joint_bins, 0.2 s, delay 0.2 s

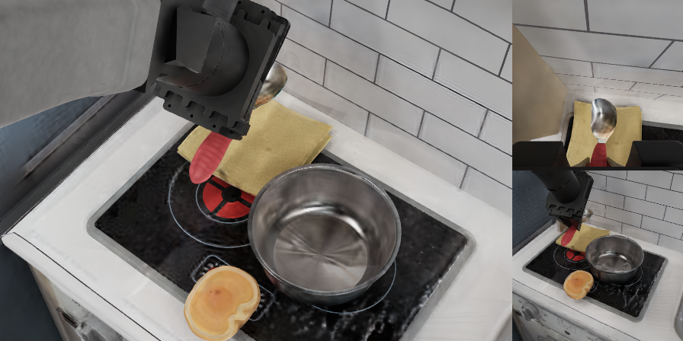R joints 15 108 73 -17 5 6, 437 108 52, 60 8 -80, 12 -99 -1, 17. Camera 102 -170 596, 46 34 -82, 60 -80 0

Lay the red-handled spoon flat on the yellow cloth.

128 132 130 131 128 128 10
